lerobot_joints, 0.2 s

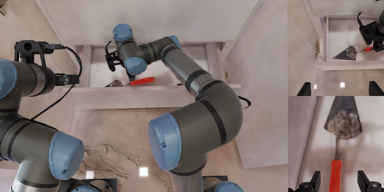R joints 111 -58 86 -115 -91 -86, 570 107 255, -4 0 -100, 96 29 -3, 60. L joints 71 -126 111 -101 -81 -17, 373 302 596, 47 -2 -88, -2 -100 1, 88. Camera 67 40 1170, 39 0 -92, -3 -100 -1
{"right_j1.pos": 110.8, "right_j2.pos": -58.2, "right_j3.pos": 86.0, "right_j4.pos": -114.9, "right_j5.pos": -90.5, "right_j6.pos": -86.4, "right_grip.pos": 69, "left_j1.pos": 70.6, "left_j2.pos": -126.0, "left_j3.pos": 111.5, "left_j4.pos": -100.8, "left_j5.pos": -81.3, "left_j6.pos": -16.9, "left_grip.pos": 100}

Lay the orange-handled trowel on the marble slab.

{"right_j1.pos": 110.0, "right_j2.pos": -53.3, "right_j3.pos": 88.6, "right_j4.pos": -121.3, "right_j5.pos": -90.3, "right_j6.pos": -88.2, "right_grip.pos": 69, "left_j1.pos": 70.6, "left_j2.pos": -126.0, "left_j3.pos": 111.5, "left_j4.pos": -100.8, "left_j5.pos": -81.3, "left_j6.pos": -16.9, "left_grip.pos": 100}
